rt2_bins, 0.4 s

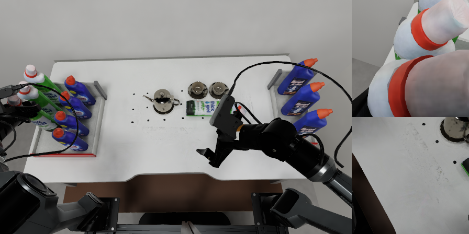R 187 -72 280, 31 55 -78, 87 -50 -1, 92. L 326 537 237, 73 21 -65, 30 -95 3, 65. Camera -11 7 862, 41 2 -91, -2 -100 -3

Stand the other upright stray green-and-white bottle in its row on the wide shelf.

0 128 128 128 128 128 128 19 128 127 129 129 128 127 192
